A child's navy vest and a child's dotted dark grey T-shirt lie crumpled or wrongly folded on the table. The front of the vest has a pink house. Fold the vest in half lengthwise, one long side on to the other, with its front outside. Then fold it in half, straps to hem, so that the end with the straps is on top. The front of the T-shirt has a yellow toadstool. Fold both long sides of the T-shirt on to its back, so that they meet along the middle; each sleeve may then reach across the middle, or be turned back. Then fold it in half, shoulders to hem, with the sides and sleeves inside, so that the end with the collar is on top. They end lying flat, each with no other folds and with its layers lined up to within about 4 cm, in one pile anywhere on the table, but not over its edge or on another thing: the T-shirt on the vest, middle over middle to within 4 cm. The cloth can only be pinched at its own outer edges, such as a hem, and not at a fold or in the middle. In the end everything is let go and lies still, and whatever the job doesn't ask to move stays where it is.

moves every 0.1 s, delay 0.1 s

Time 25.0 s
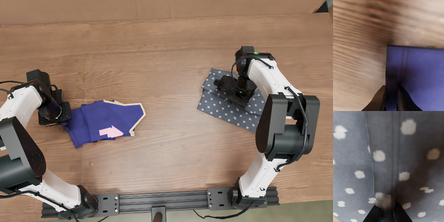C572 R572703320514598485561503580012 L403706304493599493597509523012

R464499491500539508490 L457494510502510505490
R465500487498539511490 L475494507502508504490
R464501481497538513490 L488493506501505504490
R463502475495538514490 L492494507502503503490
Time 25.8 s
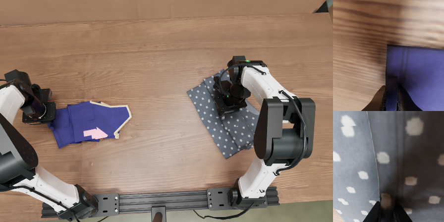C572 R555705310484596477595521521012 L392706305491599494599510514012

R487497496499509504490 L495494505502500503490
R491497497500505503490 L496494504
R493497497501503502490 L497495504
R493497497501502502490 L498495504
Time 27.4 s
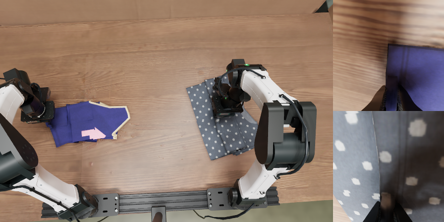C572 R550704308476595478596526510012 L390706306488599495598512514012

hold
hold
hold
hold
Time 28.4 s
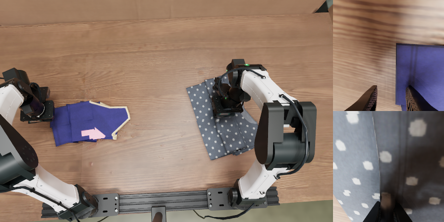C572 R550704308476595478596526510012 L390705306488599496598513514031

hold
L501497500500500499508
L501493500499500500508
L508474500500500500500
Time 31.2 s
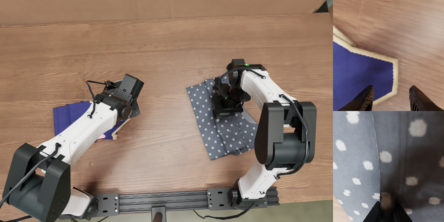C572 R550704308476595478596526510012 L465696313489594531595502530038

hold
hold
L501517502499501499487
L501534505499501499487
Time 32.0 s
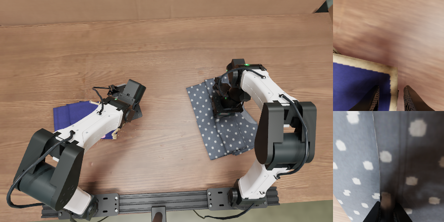C572 R550704308476595478596526510012 L465706315489594532595501530027

L497510495497501500500
L497510494496501500500
L498510493496502500500
L498510493495502500500
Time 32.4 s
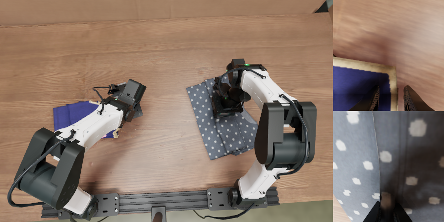C572 R550704308476595478596526510012 L466706316489593534595500531027

L498510493495502500500
L498510493495502500500
L498509493496501500500
L498509493496501500500
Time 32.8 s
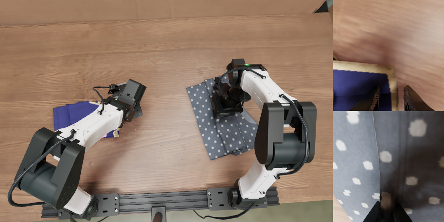C572 R550704308476595478596526510012 L466707316489593534595501530027

L498509493496500500500
L498509493496500500500
L498509493496500500500
L498509493496500500500
L499508493496500500500
L499508493496501500500
L499508493496501499500
L499508493496501499500
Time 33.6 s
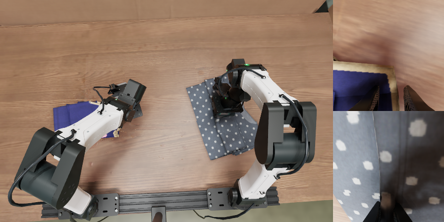C572 R550704308476595478596526510012 L465707316488593534596501530027

L499508494496500499500
L499508493496500499500
L499508494496500499500
L499507494496500499500
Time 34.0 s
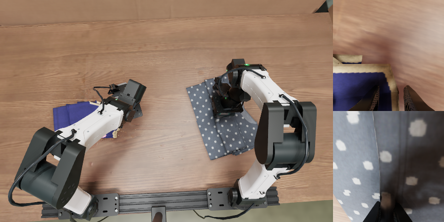C572 R550704308476595478596526510012 L465707316488593534596501529027

L499504494496500499500
L499501494496500499500
L500501495497500499500
L500501496
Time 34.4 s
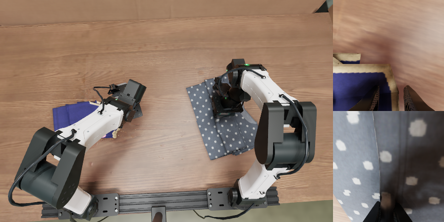C572 R550704308476595478596526510012 L465707316488593533596502529027

L501501496498500498500
L501501497
L501501496497500498500
L501501496497500498500
L501501497498500498500
L501501497
L501501497498500498500
L501501496498500498500
L501501496498500498500
L501501496497500498500
L501501496497500498500
L501501497498500498474
L501501497498500498474
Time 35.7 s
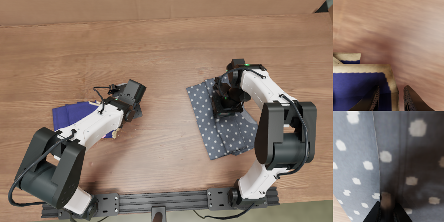C572 R550704308476595478596526510012 L465707316488593533596502529020

L501501496497501498487
L501501497498500498487
L502501498498500498487
L502501498
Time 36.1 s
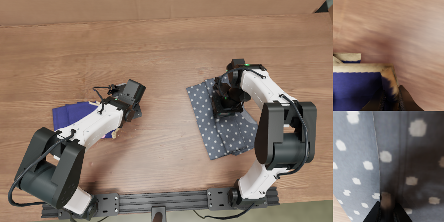C572 R550704308476595478596526510012 L465707315488594533595502530014

L502500498
L502500498
L502500498
L503500498
L503500498
L503500498
L503500498
L503500498
L503500498
L503500498
L503500498
L503500498
L503500498499501498514
L503500498499501498507
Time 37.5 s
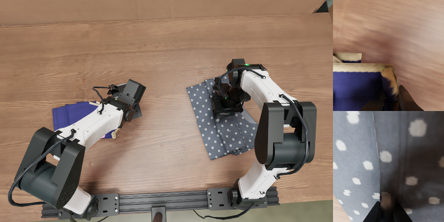C572 R550704308476595478596526510012 L465707315487594532595503530014

L503500498
L502500499
L502500498
L502500498
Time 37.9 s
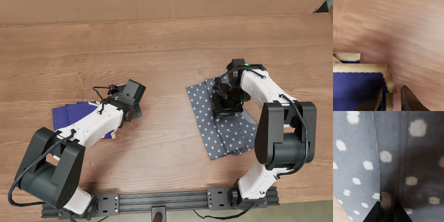C572 R550704308476595478596526510012 L465707315488594532595502530021

L502500498
L502498498499500498508
L502496498499500498508
L502490502494500497500
L503485506490500495500
L506485513495500494500
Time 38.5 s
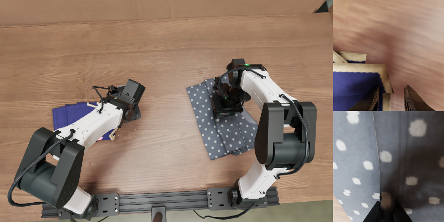C572 R550704308476595478596526510012 L464707312487596524595506530027

L509485519502501495500
L508485516505502497500
L506485516506501498500
L505485516506501498500
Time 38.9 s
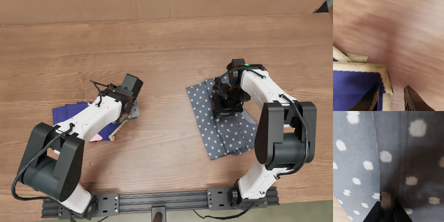C572 R550704308476595478596526510012 L464707312490598518595504530027

L505485516506500498500
L504486514505500499500
L502489511505500500500
L500493507503500500500
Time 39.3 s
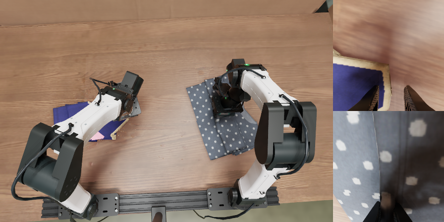C572 R550704308476595478596526510012 L466705314492598520596502529027

L499495503
L499495503
L499496503
L499496503
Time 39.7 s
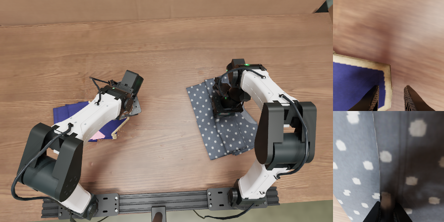C572 R550704308476595478596526510012 L466705315492598520596501529027

L499496502
L499497501
L500497501
L500498501
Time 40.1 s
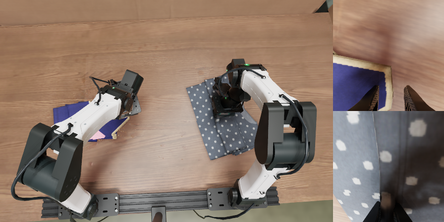C572 R550704308476595478596526510012 L465704315492597521596502529027

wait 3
L498504500500496500500
L496509500500491500500
L496511500500491500500
L497513499500492500500
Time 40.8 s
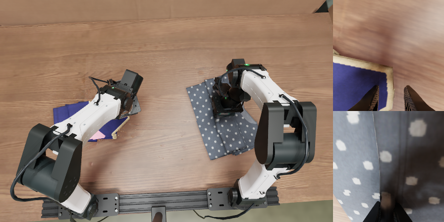C572 R550704308476595478596526510012 L465704316491597522595501532027

L498514498499495500500
L497516495497496501500
L497516493497497501500
L497516493496498501500
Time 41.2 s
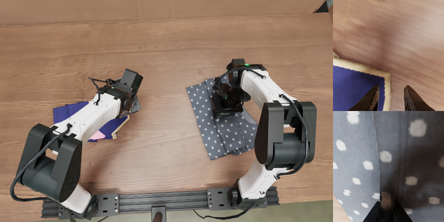C572 R550704308476595478596526510012 L465703317491597524594499535027

L497516493496498501500
L496516492496498501500
L497516492496498501500
L497515492496498501500
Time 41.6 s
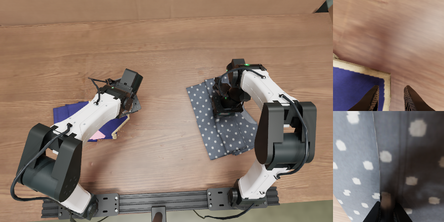C572 R550704308476595478596526510012 L465704318491597525593499536027

L497513492496499501500
L498507495
L499504497
L499504497
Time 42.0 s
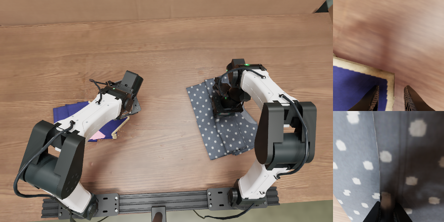C572 R550704308476595478596526510012 L464706316490597522593501537027

L499503497
L499503497
L500503497
L500503497
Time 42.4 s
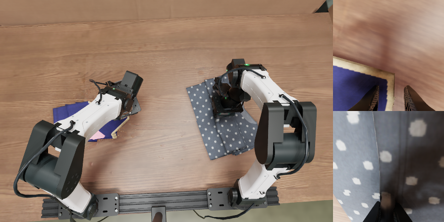C572 R550704308476595478596526510012 L464707316490597522593501537027

L500502498
L500502498
L500502498
L500502498
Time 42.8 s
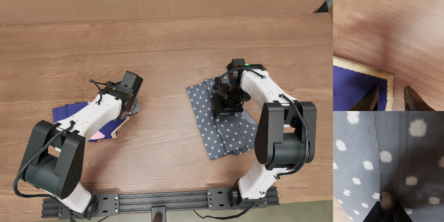C572 R550704308476595478596526510012 L464707316490597522593501537027

L500502498
L500502498
L500502498
L500502499
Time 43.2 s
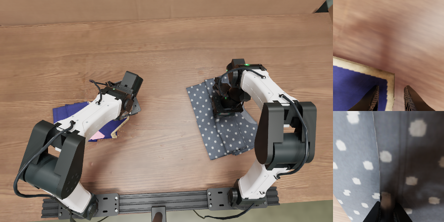C572 R550704308476595478596526510012 L464707316490597522593501537027

L500501499
L500501499
L501502499
L501501499
L501502499
L501501499499500500472
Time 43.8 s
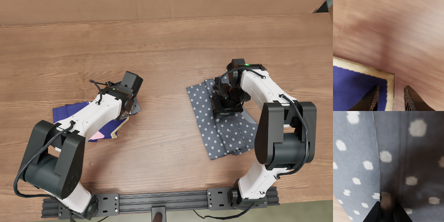C572 R550704308476595478596526510012 L464707316490597522593501537027

L500501499499500500472
L501501499499500500489
L501501499500500500489
L501501499500500500489
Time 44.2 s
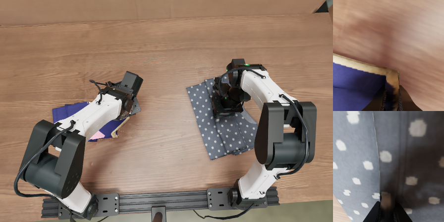C572 R550704308476595478596526510012 L464707316490597522593501538012

hold
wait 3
L493478499500501488490
L486455498500501476490
L482433501501502466490
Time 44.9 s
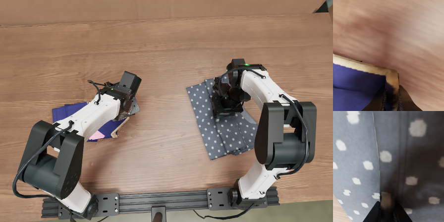C572 R550704308476595478596526510012 L462707314494598519592498540012

L487415509507504461490
L490408513511506460490
L490405517514507460490
L490404519516509463490
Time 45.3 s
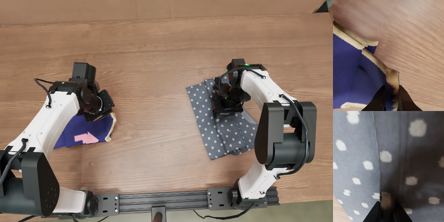C572 R550704308476595478596526510012 L451690310528595511582470548012

L490403519518509466490
L504406519519510472490
L516414519518510477490
L536433517515509487490
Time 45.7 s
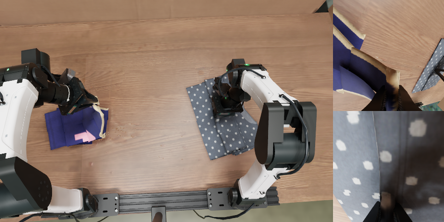C572 R550704308476595478596526510012 L447667312557581514568444547012

L547449516514507495490
L558474511511504504490
L559491511509499510490
L555507505506495515490
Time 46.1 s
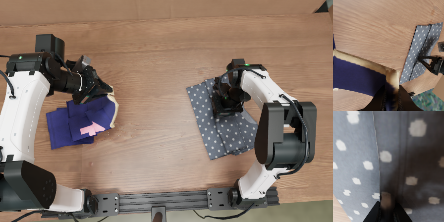C572 R550704308476595478596526510012 L463660317562577514570438535012

L548518501504492518490
L540526503505491519490
L534531506506491520490
L530540508506491521490
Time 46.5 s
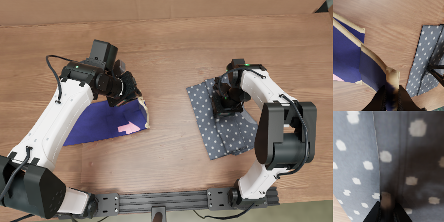C572 R550704308476595478596526510012 L483672317548586514580450533012

L529546510506491522490
L526546511507492524490
L524544513509493525490
L523536516511493523490
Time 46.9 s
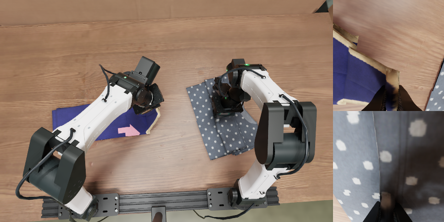C572 R550704308476595478596526510012 L495693315526596513589471536012

L525525521514494519490
L528509527516495513490
L531500528517496508490
L520498520512496505490
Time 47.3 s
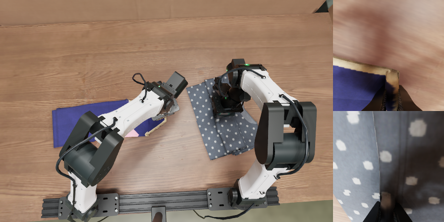C572 R550704308476595478596526510012 L503707316505598518593489536012

L511497514508497503490
L504497510505498502490
L503497509504499501490
L504497507503500501490
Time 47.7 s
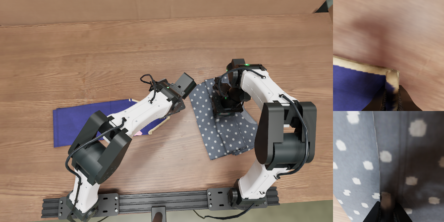C572 R550704308476595478596526510012 L506707318501597524592489538012

L504497507
L504497505
L503497503
L502497501
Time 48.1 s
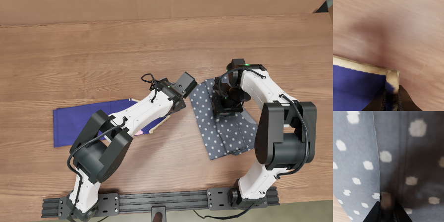C572 R550704308476595478596526510012 L506707320500597526592490538012

L502498501
L501498501
L501498501
L501498501
L501498501
L501498501
L501498501
L501498500
L501498501
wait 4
L490475499499500491490
L479452498498501483490
L470431496497502476490
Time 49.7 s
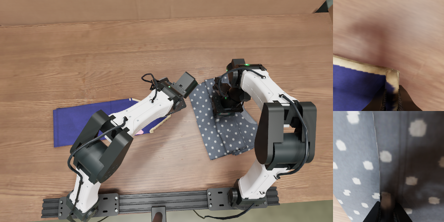C572 R550704308476595478596526510012 L505706319502597524592488538012

L468414500500503471490
L466416495501505470490
L464426488500506471490
L459435485500507472490
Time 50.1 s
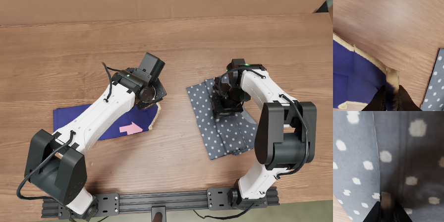C572 R550704308476595478596526510012 L492683321526593525585465540012

L457438484502508471490
L453444483503509472490
L452449482505510473490
L448459483506511475490
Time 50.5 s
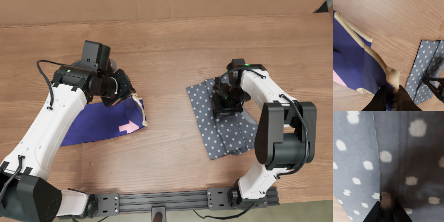C572 R550704308476595478596526510012 L474667318549584522573446542012

L445464485509512476490
L443468490512514484490
L444473497515517492490
L444487500514520507490
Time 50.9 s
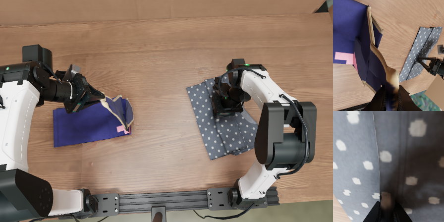C572 R550704308476595478596526510012 L452660311565575515563436544012

L442497501514522519490
L441508499512521525490
L439516496509519527490
L441523493506515522490
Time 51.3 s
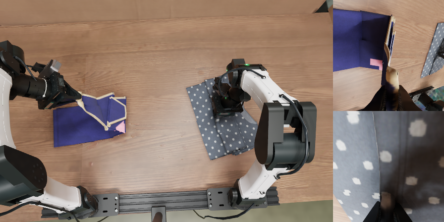C572 R550704308476595478596526510012 L434661311556582509578444528012

L444526491505512517490
L450528492505510511490
L456532492505509506490
L464537490503508500490
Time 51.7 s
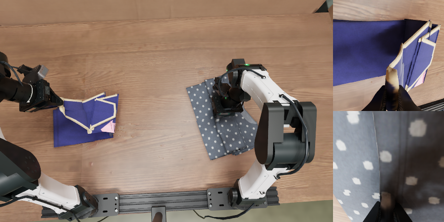C572 R550704308476595478596526510012 L417670309544590507588456518012

L468539490503507497490
L472540491505506492490
L474540492507506488490
L476540493509506484490
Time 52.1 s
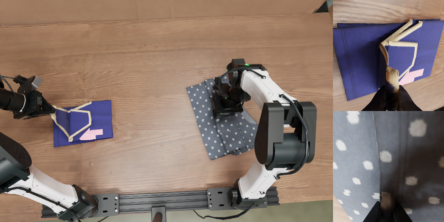C572 R550704308476595478596526510012 L405684306547588505587452514012

L478539495511506482490
L487523500511505487490
L493505506512503494490
L496493508510502500490
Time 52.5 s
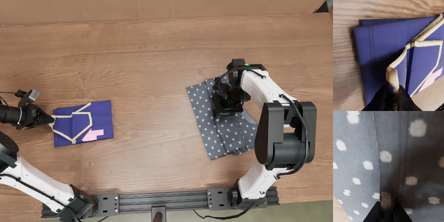C572 R550704308476595478596526510012 L399698303562578507577437509012

L497492507507501501490
L497492507506500501490
L497492507506499501490
L498493506505499501490
